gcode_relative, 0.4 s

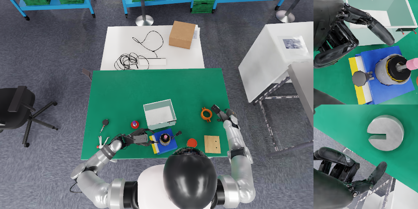R 507 -466 46, 15 16 -98, 71 -71 0, 96, tips 36 90 145, 48 176 148, 30 99 79, 7 105 80, -18 110 73. L 294 102 254, -47 -78 -42, -87 31 39, 78, tips 92 -97 125, 94 -158 139, 48 -91 76, 27 -99 79, 11 -103 74. Camera 51 53 1287, 42 0 -91, -4 -100 -2

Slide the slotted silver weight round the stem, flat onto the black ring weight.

T1 G91 G1 X1.0 Y1.7 Z-14.8 A0.0 B0.0 C0.1 S101.2
T2 G91 G1 X0.0 Y0.0 Z0.0 A0.0 B0.0 C0.0 S83.3
